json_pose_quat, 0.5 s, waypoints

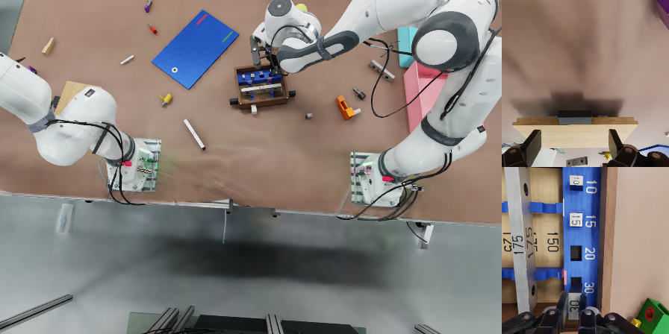R 402 -55 79, 8 -4 -100, 98 21 7, 14. L 224 920 86, -10 -70 -71, 99 -13 0, 73. Camera -246 9 1035, 22 1 -98, 6 -100 0
{"right": {"position": [0.402, -0.055, 0.079], "rotation": [0.042, 0.630, 0.775, 0.008], "gripper": 0.014}, "left": {"position": [0.224, 0.920, 0.086], "rotation": [0.251, 0.694, 0.610, -0.289], "gripper": 0.073}}

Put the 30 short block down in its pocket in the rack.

{"right": {"position": [0.401, -0.053, 0.080], "rotation": [0.026, 0.627, 0.778, 0.021], "gripper": 0.000}, "left": {"rotation": [0.251, 0.694, 0.609, -0.290], "gripper": 0.074}}
